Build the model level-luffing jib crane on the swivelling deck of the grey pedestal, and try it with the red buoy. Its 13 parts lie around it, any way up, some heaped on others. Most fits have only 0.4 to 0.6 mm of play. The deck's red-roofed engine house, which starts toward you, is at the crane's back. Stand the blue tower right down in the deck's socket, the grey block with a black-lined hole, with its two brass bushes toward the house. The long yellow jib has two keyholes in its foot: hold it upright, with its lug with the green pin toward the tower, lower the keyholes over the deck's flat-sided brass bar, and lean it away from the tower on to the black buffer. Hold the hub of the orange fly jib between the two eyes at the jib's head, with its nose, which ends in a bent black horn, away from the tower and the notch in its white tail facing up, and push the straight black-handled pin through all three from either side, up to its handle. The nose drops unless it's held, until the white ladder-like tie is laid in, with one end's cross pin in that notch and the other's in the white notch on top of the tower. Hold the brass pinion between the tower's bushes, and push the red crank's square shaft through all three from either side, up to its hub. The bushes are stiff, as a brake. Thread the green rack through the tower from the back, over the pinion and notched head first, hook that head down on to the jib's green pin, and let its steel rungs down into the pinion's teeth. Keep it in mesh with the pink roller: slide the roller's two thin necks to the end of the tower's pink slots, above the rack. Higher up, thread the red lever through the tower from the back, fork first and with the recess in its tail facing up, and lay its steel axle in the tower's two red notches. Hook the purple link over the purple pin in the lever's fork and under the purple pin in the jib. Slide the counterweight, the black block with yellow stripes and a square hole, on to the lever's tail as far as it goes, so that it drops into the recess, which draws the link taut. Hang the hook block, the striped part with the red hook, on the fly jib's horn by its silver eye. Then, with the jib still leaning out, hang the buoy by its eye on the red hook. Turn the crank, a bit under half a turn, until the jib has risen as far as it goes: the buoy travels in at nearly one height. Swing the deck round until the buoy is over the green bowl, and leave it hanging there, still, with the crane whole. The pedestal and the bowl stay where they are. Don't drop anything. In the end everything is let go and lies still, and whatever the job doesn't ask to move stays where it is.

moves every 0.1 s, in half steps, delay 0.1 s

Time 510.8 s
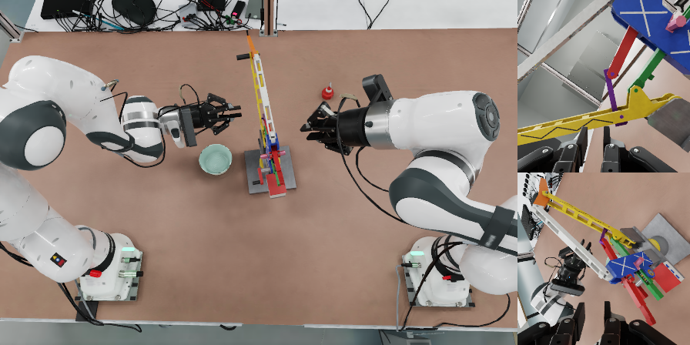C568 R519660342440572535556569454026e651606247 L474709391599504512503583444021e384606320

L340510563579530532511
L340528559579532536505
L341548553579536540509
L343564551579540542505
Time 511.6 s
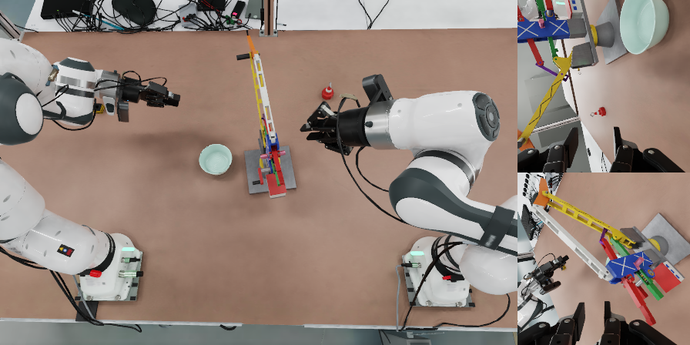C568 R519660342440572535556569454026e651606247 L421718407591541496460589522042e372606325

L336594559567554546509
L332590559563556546505
L328584559559560544507
L324578559557562544500
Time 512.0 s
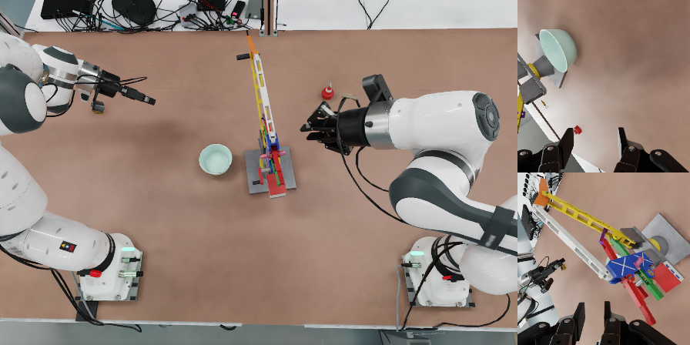C568 R519660342440572535556569454026e651606247 L395729415577563494452564560051e369609331

L320572559553564542500
L318566557549564543500
L318558555543566543500
L318554553539566541500
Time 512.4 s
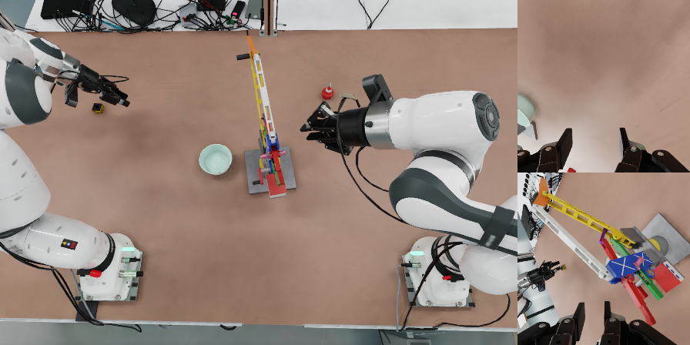C568 R519660342440572535556569454026e651606247 L367737422559580495463533587054e367613337

L325546549535564539500
L333540547531560537500
L353536538525556533500
L369530534519550531500
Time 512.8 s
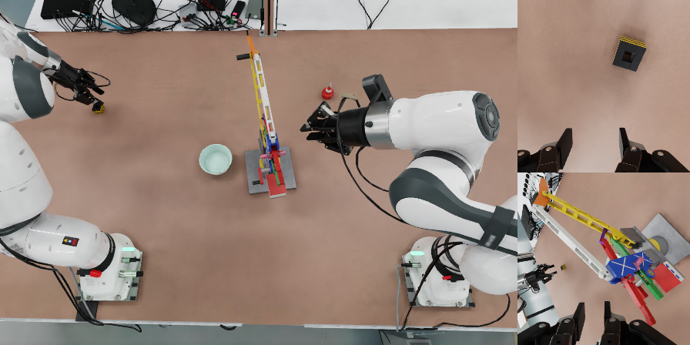C568 R519660342440572535556569454026e651606247 L341741429541591497485510598054e364618342

L399534527513542526500
L423540524511536522500e487534532
L452550517504528516500e493534530
L474556513502522510500
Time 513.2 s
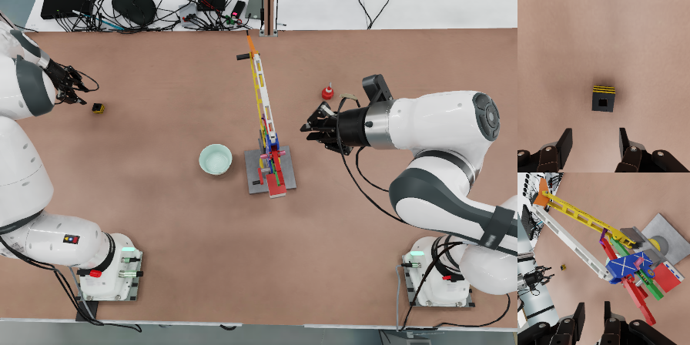C568 R519660342440572535556569454026e651606247 L325744432530595499501501600054e362621345

L490548510500516506500
L496540508500512504500
L498528508500510504500
L498520508500510502500
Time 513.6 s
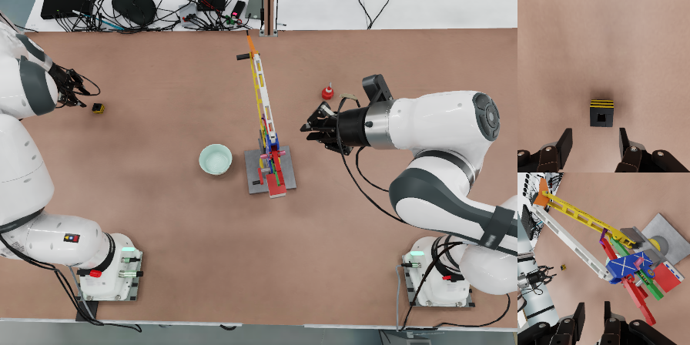C568 R519660342440572535556569454026e651606247 L323749432527596498505500600054e361623347

L498516508500508502500
L498516508500508502500
L498516506500508502500
L498516506500508502500
L498514506500508502500
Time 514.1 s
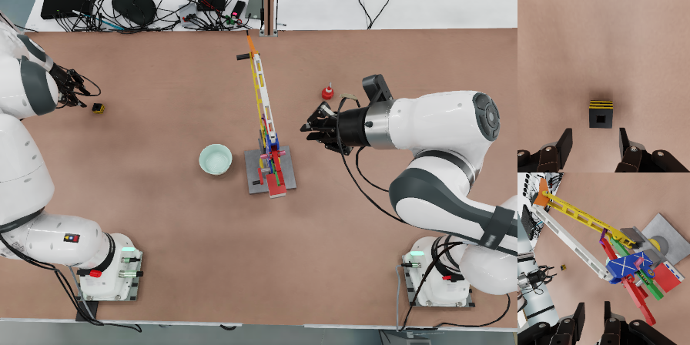C568 R519660342440572535556569454026e651606247 L323749432527596498507500600054e361623347

L498512506
L498508504
L498502502
hold
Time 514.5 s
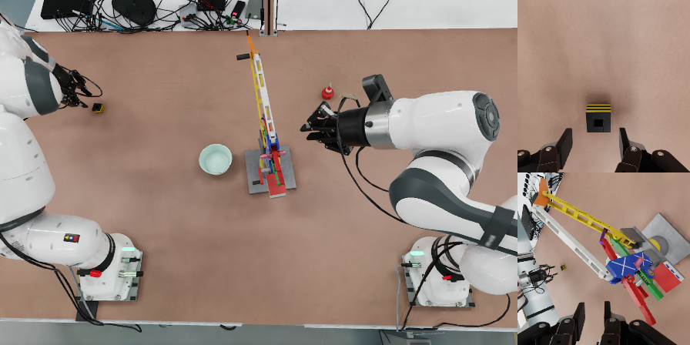C568 R519660342440572535556569454026e651606247 L323751433526597498509500600054e362625348

L498496498
L500496496
L502496496
L502496496
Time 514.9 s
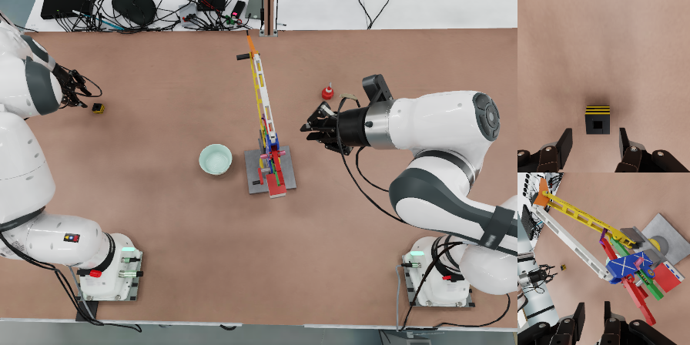C568 R519660342440572535556569454026e651606247 L323751433526597498510500600054e361625349

L504496498
L504496498
L504496498
L504496498
L504496498
L504496498
L502496498
L502496498
L502496496
L502498496
L502500496
L502500496
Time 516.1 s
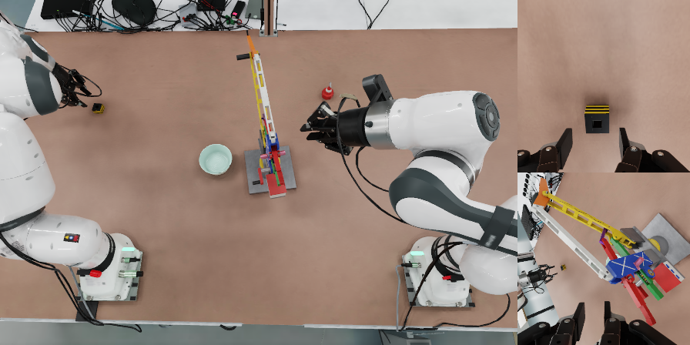C568 R519660342440572535556569454026e651606247 L323751434526597498510500600054e361625349

L502500494
L504504496
L504508496
L508518496
L510530498
L512542500
L510550504
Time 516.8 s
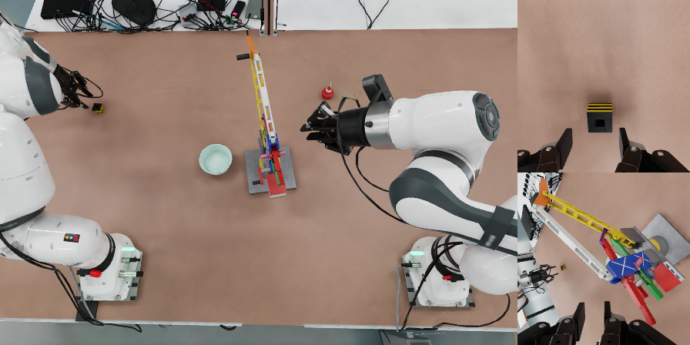C568 R519660342440572535556569454026e651606247 L324752432527596497510501599054e362625349

L502544508
L500546510
L496544514
L498544514
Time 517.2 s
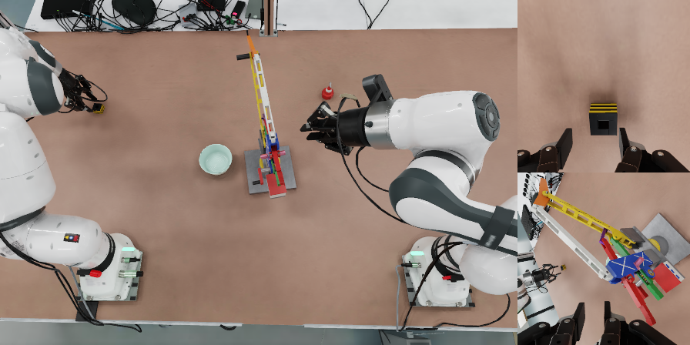C568 R519660342440572535556569454026e651606247 L326756431526596495511502599054e362626349

L496538516
L496536516
L498536516
L499534518
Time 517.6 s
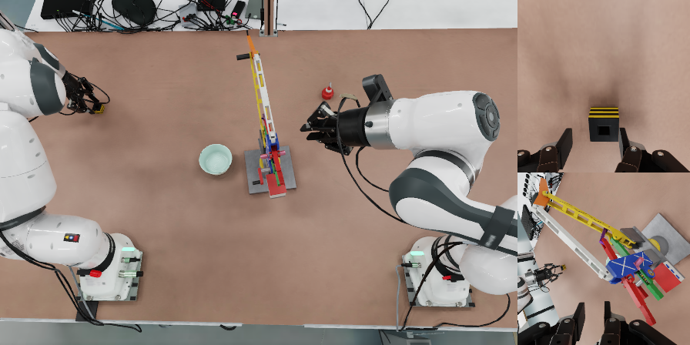C568 R519660342440572535556569454026e651606247 L327759431526596495511503599054e362627350

L498534516
L496534516
L494530516
L494528516
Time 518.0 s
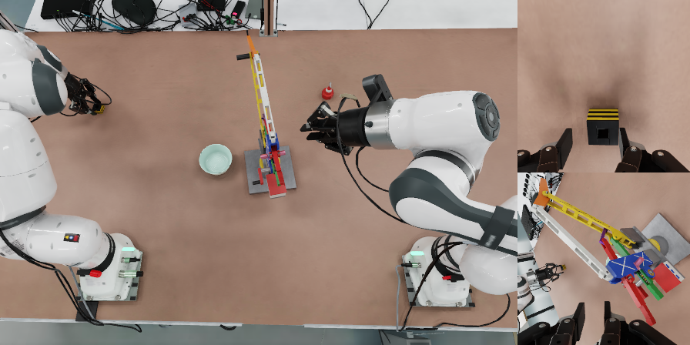C568 R519660342440572535556569454026e651606247 L328761431526596495511503599054e362628351

L494524516
L494522516
L494520516
L494520516
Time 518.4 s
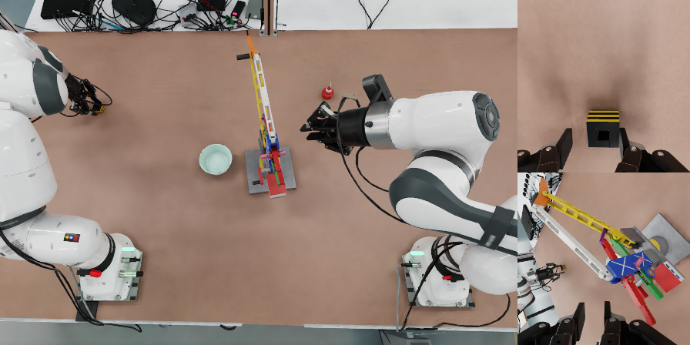C568 R519660342440572535556569454026e651606247 L328762431526596495510502599054e362628352

L494520512504498500460
L494514510502498500460
L496508508500500500460
L498500508500500500465
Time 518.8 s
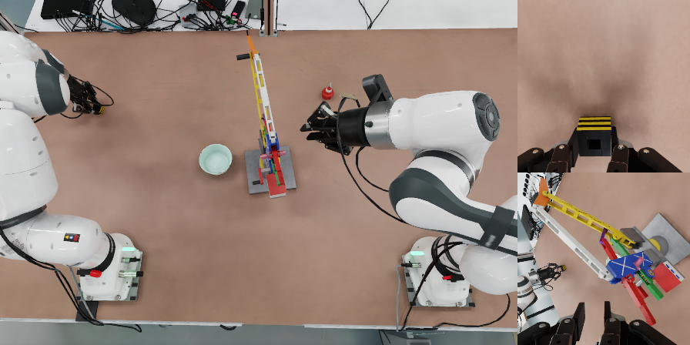C568 R519660342440572535556569454026e651606247 L327764432526596497509500600035e362630352

L498502506500500500465
L498502506500500500465
L498502504
hold
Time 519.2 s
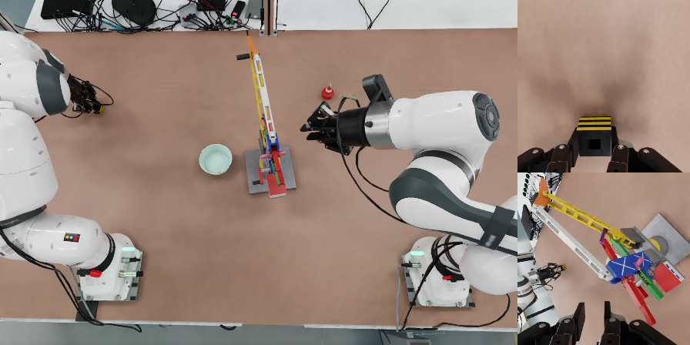C568 R519660342440572535556569454026e651606247 L327764433526597498509500600035e362630353

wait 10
R502498500 L502500498
R504496498496500500500 L502498498
R516482490482506505500 L502484498
R529470481470510507500 L502472498
